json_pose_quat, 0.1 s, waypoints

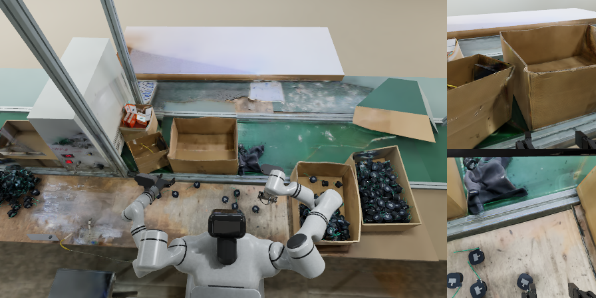R 304 -187 148, 15 -4 -99, -24 -97 1, 50. L 421 328 111, 77 -21 -60, -28 -96 -2, 66. Camera -152 6 1323, 53 2 -85, 3 -100 0
{"right": {"position": [0.304, -0.187, 0.148], "rotation": [0.013, 0.989, -0.122, 0.079], "gripper": 0.050}, "left": {"position": [0.421, 0.328, 0.111], "rotation": [0.054, 0.884, -0.130, 0.445], "gripper": 0.066}}

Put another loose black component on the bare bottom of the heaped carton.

{"right": {"position": [0.300, -0.173, 0.133], "rotation": [0.013, 0.990, -0.118, 0.081], "gripper": 0.051}}
